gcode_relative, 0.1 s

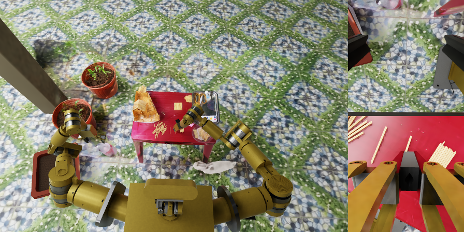R 501 -28 18, 26 15 -95, 46 -89 -1, 0. L 345 495 120, 0 2 -100, 2 -100 -2, 91. Camera -87 -4 1323, 47 0 -88, 3 -100 2

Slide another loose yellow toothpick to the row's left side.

T1 G91 G1 X0.8 Y-0.6 Z-0.1 A0.0 B0.0 C0.0 S0.4
